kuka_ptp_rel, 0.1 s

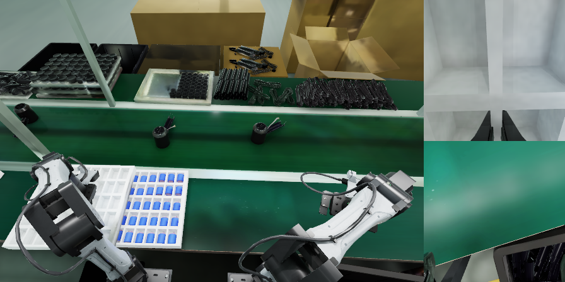R joints -57 82 82 -76 -10 -36, 182 -423 213, 27 -9 -96, -34 -94 -1, 97. L joints 45 101 77 -66 -1 43, 224 426 102, 0 1 -100, 4 -100 -2, 7. Camera -89 -48 853, 65 3 -76, 5 -100 0

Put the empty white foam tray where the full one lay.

R: GRIP(98.1)
L: PTP_REL {A1 1.78, A2 2.13, A3 2.82, A4 -0.60, A5 0.09, A6 1.76}
L: GRIP(0.0)
